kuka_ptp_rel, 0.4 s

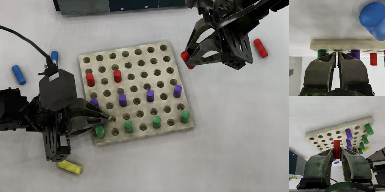R joints 11 27 18 48 55 -111, 360 -77 84, -14 59 -80, -99 -3 15, 12. L joints -8 35 53 72 -56 -3, 264 83 28, 16 -81 -56, 98 19 0, 2. Camera -1 5 702, 42 0 -91, 0 -100 0

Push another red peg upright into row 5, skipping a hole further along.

R: PTP_REL {A1 1.78, A2 5.48, A3 -1.43, A4 11.70, A5 2.28, A6 -12.69}
R: GRIP(0.0)
L: GRIP(2.0)
